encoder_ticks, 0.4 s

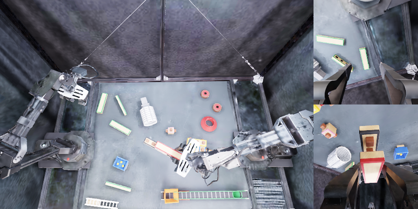R joints 17 -2 17 -26 57 -123, -50 -48 182, 25 42 -87, -88 48 -2, 31. L joints 68 -29 27 0 92 -3, 185 400 236, 0 1 -100, 34 94 1, 55. Camera -188 18 1056, 40 2 -92, 0 -100 -2
2244,2025,2239,1751,2691,653,31,2821,1720,2357,2053,3093,2018,55

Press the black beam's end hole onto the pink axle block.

2190,2052,2183,1714,2777,807,0,2821,1720,2357,2053,3093,2018,56
